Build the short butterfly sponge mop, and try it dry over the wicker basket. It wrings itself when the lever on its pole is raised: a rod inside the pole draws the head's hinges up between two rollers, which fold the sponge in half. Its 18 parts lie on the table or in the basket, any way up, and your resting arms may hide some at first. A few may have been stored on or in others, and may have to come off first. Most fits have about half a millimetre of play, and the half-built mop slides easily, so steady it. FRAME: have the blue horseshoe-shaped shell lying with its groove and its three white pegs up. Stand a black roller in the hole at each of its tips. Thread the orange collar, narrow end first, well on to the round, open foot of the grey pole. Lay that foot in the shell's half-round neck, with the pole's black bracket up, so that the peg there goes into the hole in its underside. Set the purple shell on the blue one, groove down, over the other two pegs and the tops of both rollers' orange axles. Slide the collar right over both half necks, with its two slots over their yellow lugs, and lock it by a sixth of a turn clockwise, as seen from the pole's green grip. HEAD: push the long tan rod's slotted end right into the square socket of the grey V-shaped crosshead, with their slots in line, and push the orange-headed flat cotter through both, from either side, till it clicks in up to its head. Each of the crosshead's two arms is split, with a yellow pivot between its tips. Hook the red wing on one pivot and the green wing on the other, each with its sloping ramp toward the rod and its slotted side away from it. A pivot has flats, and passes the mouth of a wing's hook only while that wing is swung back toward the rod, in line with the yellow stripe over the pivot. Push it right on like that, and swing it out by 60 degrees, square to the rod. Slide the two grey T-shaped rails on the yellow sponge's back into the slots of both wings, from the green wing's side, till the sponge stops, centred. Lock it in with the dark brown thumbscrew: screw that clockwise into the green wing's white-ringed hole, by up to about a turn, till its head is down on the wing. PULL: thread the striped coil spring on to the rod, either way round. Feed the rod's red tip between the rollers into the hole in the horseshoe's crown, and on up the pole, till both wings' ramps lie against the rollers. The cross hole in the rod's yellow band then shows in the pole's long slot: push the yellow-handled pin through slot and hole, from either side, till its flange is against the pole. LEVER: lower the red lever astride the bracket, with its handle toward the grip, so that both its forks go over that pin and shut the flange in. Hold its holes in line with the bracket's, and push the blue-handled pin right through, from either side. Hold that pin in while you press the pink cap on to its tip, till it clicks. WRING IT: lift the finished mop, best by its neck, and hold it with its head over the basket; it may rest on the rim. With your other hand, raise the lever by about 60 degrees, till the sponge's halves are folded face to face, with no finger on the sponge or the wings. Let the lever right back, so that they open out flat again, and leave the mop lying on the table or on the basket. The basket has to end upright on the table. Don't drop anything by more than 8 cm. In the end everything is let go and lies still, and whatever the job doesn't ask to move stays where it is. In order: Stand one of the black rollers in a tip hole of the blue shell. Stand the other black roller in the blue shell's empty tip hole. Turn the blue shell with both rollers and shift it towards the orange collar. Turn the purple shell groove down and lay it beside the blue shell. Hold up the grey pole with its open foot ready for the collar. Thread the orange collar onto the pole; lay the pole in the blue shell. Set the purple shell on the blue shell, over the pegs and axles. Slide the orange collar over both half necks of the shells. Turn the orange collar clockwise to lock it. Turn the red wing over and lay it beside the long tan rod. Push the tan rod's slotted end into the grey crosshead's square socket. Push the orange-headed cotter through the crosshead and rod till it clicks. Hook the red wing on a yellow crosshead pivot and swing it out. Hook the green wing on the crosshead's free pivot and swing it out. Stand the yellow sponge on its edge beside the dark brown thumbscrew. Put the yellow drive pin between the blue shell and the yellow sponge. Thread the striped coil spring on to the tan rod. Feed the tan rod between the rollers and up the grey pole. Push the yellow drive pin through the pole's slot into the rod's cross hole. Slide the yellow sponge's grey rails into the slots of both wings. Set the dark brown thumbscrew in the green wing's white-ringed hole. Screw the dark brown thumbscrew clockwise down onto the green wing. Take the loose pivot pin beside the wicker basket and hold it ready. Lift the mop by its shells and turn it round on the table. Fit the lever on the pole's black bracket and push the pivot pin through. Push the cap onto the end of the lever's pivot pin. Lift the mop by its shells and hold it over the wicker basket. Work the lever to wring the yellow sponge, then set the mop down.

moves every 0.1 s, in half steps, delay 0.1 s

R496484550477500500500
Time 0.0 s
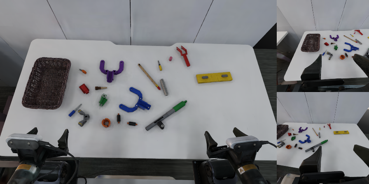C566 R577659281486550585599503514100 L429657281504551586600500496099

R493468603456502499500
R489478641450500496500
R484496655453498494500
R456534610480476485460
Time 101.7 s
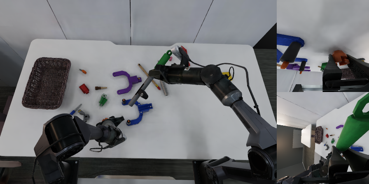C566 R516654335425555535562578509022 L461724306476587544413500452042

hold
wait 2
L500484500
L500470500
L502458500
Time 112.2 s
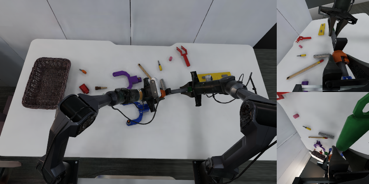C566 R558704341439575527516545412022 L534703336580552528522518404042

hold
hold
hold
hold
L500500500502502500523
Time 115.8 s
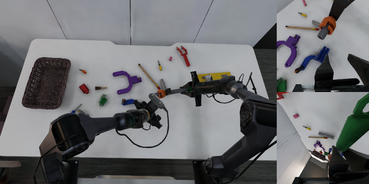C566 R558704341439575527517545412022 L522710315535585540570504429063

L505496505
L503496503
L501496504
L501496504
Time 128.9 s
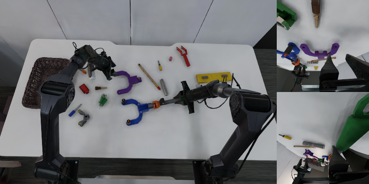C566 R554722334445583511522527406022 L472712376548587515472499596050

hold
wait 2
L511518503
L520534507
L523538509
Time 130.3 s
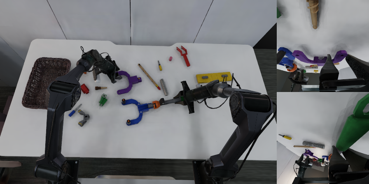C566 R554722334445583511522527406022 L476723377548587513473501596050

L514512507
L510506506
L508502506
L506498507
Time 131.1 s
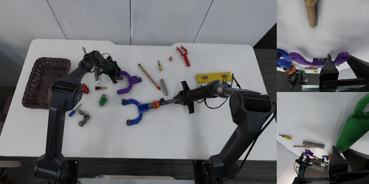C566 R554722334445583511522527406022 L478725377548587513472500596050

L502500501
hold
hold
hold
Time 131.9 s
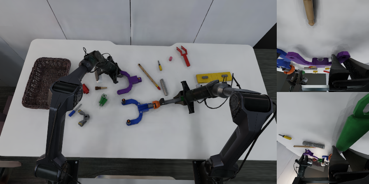C566 R554722334445583511522527406022 L478725378548587514472500596024

L500500500500500500478
L500500500500500500478
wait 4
L500476498
L500454498
L502424491
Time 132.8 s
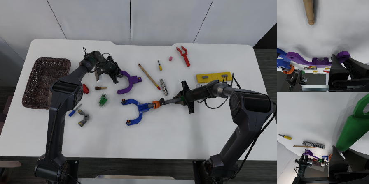C566 R554722334445583511522527406022 L478724378548587514471500596024

L506396482
L516414457
L522448432
L526478423
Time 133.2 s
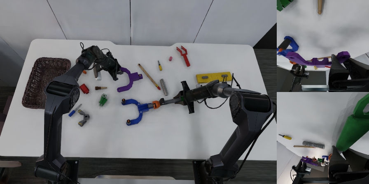C566 R554722334445583511522527406022 L480711372547587514472500596024

L528492423
L529488427
L528484433
L530484432
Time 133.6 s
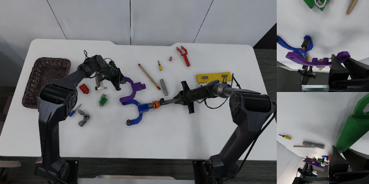C566 R554722334445583511522527406022 L484712359547588512472502596024

L531486428
L530488430
L527490435503500497490
L523490445
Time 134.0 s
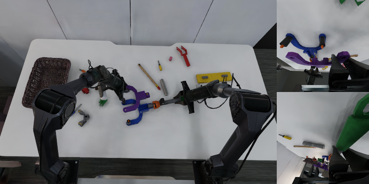C566 R554722334445583511522527406022 L489711347547587513472501596024

L519488454
L515488463
L513488470
L510490481
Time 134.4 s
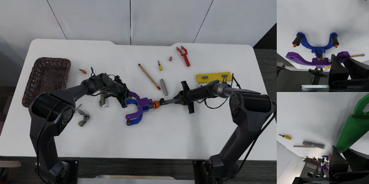C566 R554722334445583511522527406022 L492711338547587513472501596024

L506496490
L501502498
L500506502
L500510502
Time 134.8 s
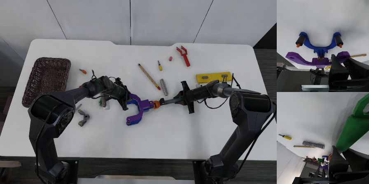C566 R554722334445583511522527406022 L493711336548587514472500596024

L500516500
L500518498
L499514496
L499508496
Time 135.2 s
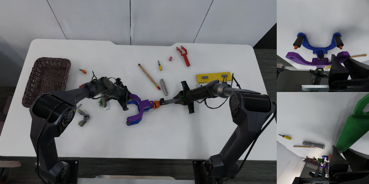C566 R554722334445583511522527406022 L493713337548587515472499596024

L499504496
L500504498
L500504498
L500504498
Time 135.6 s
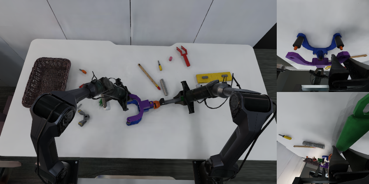C566 R554722334445583511522527406022 L493713337548587515472499596024

L498502499
hold
hold
hold
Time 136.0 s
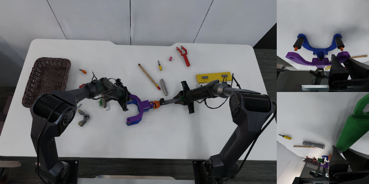C566 R554722334445583511522527406022 L493714337548587514472499596024

hold
L498504499
L496510499500504500490
L496510499
L496506501
L496502501
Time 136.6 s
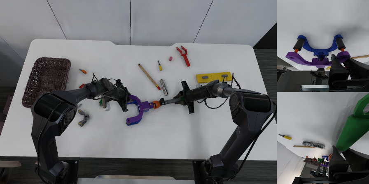C566 R554722334445583511522527406022 L493715336548587514474499597024

L497500503
L497500503
L497500503
hold
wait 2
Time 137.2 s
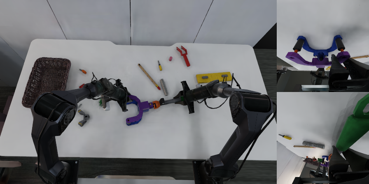C566 R554722334445583511522527406022 L493715336548587514474499597024

hold
L500502500
L498504500
L498506500
L499506502
L500508500
L500510500
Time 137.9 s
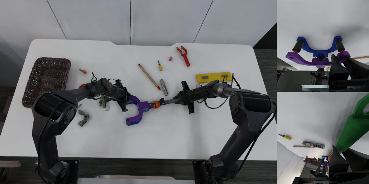C566 R554722334445583511522527406022 L492716336548587514474499597024

L502512501
L504512501
L502508500
L502504500
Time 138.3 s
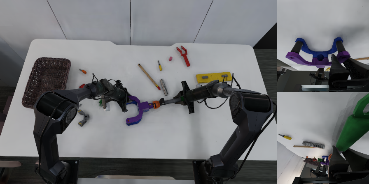C566 R554722334445583511522527406022 L492718337548587514474500596024

hold
hold
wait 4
L500500500500500500523
L500500500498500500523
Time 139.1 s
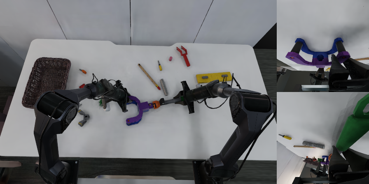C566 R554722334445583511522527406022 L492718337548587514474500596026

L500500500498500500518
hold
hold
hold
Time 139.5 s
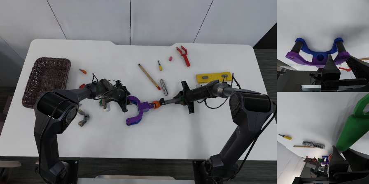C566 R554722334445583511522527406022 L492718337548587514473500596046

hold
hold
hold
hold
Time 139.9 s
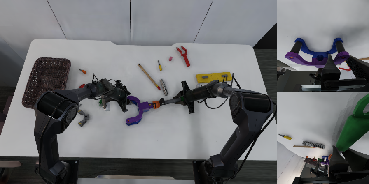C566 R554722334445583511522527406022 L492718337548587514473499596046

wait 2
L488478495
L475456492
L485440489514524507514
L498434486528546513514
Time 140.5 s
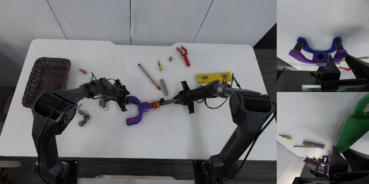C566 R554722334445583511522527406022 L491715337548587513475499597050

L514444484537564517514
L529450484540576521508
L538458486542580520500
L538464488543580522500
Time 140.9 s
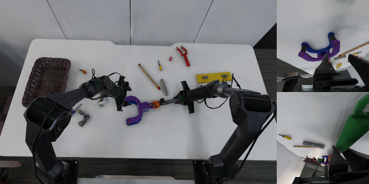C566 R554722334445583511522527406022 L494706334543589513515479597067

L538470488541582524500
L538474488539582525500
L537480491540582527500
L536486489540580527500
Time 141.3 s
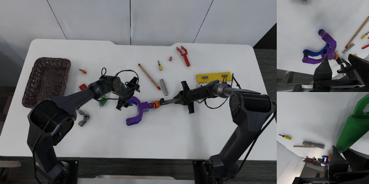C566 R554722334445583511522527406022 L500703332538591513553466578067

L536492489538580527500
L536498489537582530500
L536500489537582532500
L537498491537580532500
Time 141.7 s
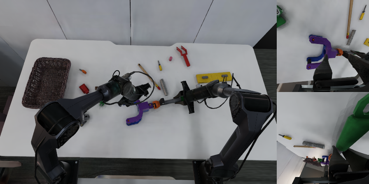C566 R554722334445583511522527406022 L507702330531594517585465539067

L537498491535580532500
L539496490536580534500
L539498490536580534500
L539498490536578536500
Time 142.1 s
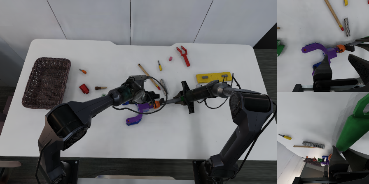C566 R554722334445583511522527406022 L513702328522595523598479492067

L539500490536578536500
L539502490535578539500
L539506490533578539500
L539508490533576541500
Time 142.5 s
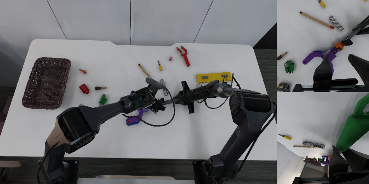C566 R554722334445583511522527406022 L518703325514594532586504449067

L539514490534576543500
L541518490532576545500
L541524490530574546500
L541526491531574548500
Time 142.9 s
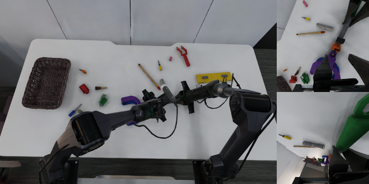C566 R554722334445583511522527406022 L524707323508590543553533422067

L528516495523550531500
L515504496512528515500
L506496500505510505500
L504494501
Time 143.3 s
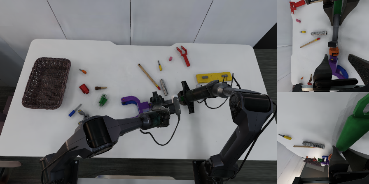C566 R554722334445583511522527406022 L527711322506586551525548416067

L504496499
L504496499
L503496497
L503498497
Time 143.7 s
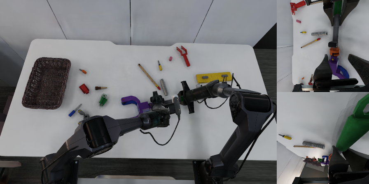C566 R554722334445583511522527406022 L528710323506586551524548416067

L503498497
hold
hold
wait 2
L500518508503502495488
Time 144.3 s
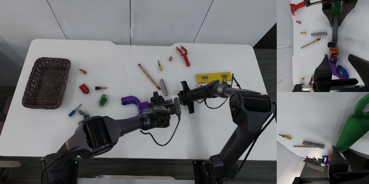C566 R554722334445583511522527406022 L528710322506586551523549416067

L498534517507504494488
L498542517506504492494
L497546519505502495500
L495542520
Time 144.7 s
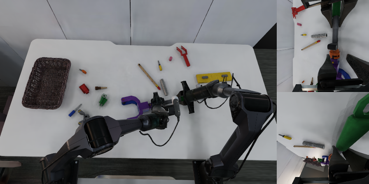C566 R554722334445583511522527406022 L529714324510583554522551417055

L496536517
L495526512
L497522511
L499520513
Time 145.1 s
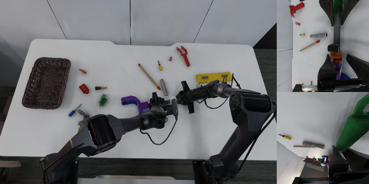C566 R554722334445583511522527406022 L528718326510583555522552417055

L501520512
L502520514
L502518514
L501512510
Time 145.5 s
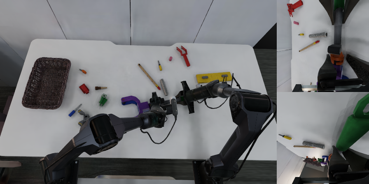C566 R554722334445583511522527406022 L528721327510583555521552417055

L501508506
L500506506
L500504506
L499504504
L501506504
L501504504
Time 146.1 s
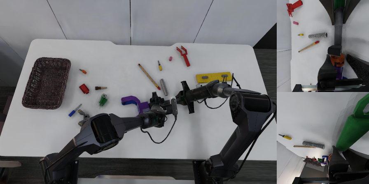C566 R554722334445583511522527406022 L528722328510583555522552417055

L499504502
hold
hold
hold
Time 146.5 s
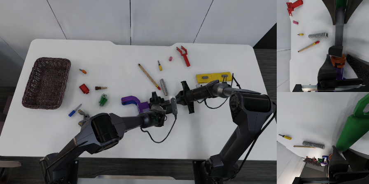C566 R554722334445583511522527406022 L528722329510583555523551417055

L500500500500500500460
L500500500500500500460
L500500498500500500460
L500500498500500500460
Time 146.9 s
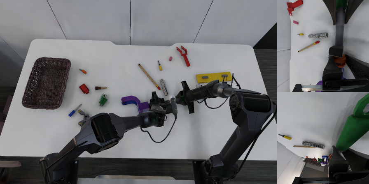C566 R554722334445583511522527406022 L528722329510583555523551417042

L498500500500500500460
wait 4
L498498499495498505490
L498498499492496510490
L498496499492498510490
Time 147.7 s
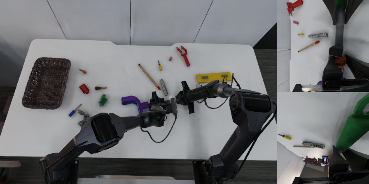C566 R554722334445583511522527406022 L529722329510583554523551417042

L498498499495498505490
hold
hold
hold
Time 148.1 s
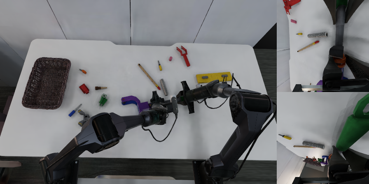C566 R554722334445583511522527406022 L528722329508585552522550416042

hold
hold
hold
hold
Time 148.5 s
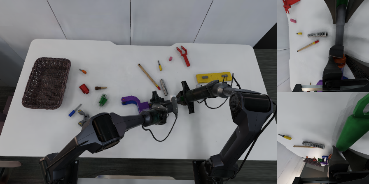C566 R554722334445583511522527406022 L528722329507585552522549416042

L496498501
L494498501
L494498500
L491498498
L489498497
L488498495
L486498495
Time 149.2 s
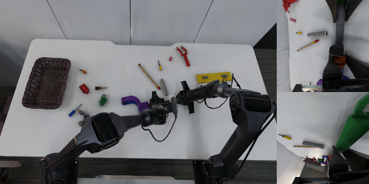C566 R554722334445583511522527406022 L527722328506585552522549416042

L484500496
L488500495
L491500496
L493500496
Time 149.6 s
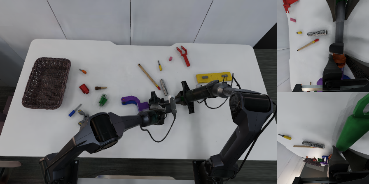C566 R554722334445583511522527406022 L526722328507585552521549416042

L493500496
L491500498
L491500498
L493500498
L495500497
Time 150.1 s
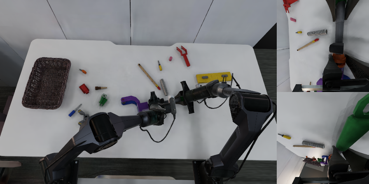C566 R553722334445583511522527406022 L526722328508585552522549416042

L496500499
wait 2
R503500503
R503500503
R503500503
R502500501
hold
R503500503
L504500501501500504490
L509500502
L507500502
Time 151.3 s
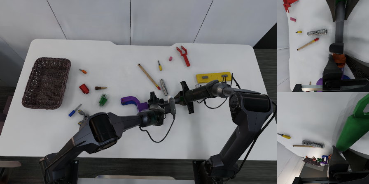C566 R553722334444582510523527406022 L526722328507585552522549416042

L507500502
L509500502
L509500504
L509500504
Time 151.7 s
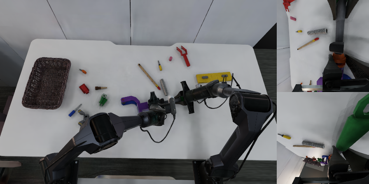C566 R553722334444582511522527406022 L525722328506585552522550416042

L509500502
L506500500
L506500500
L506500500
